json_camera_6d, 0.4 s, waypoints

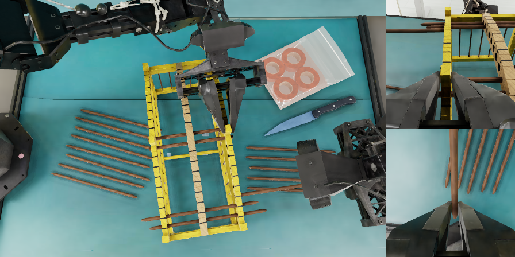R 257 86 528, 0 30 95, -15 -94 30, 5. L 59 -4 528, 15 99 1, -99 15 -3, 9. Camera 694, -1 -29 -96
{"right": {"position": [0.257, 0.086, 0.528], "rotation": [-0.989, 0.143, -0.042, -0.149, -0.943, 0.297], "gripper": 0.005}, "left": {"position": [0.059, -0.004, 0.528], "rotation": [0.028, 0.008, -1.000, -0.988, 0.149, -0.026], "gripper": 0.009}}

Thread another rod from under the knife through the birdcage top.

{"right": {"position": [0.218, 0.092, 0.526], "rotation": [-0.989, 0.143, -0.040, -0.148, -0.942, 0.300], "gripper": 0.000}, "left": {"position": [0.059, 0.000, 0.539], "rotation": [0.035, 0.033, -0.999, -0.989, 0.145, -0.030], "gripper": 0.000}}
